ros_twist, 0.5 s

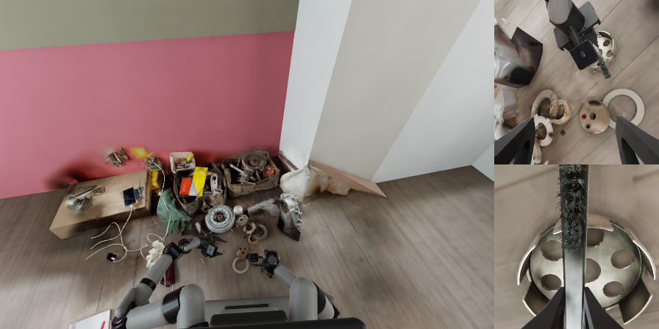R 370 -145 55, -2 1 -100, 99 -16 -2, 14. L 393 102 280, -1 -83 -56, -76 37 -53, 57. Camera -98 11 1354, 71 -5 -71, -7 -100 0

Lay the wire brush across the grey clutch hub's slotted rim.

right_twist: {linear: {x: 0.009, y: 0.000, z: -0.023}, angular: {x: 0.00, y: 0.00, z: 0.00}}
right_gripper: {position: 0.000}
left_twist: {linear: {x: 0.000, y: 0.000, z: 0.000}, angular: {x: 0.00, y: 0.00, z: 0.00}}
left_gripper: {position: 0.057}
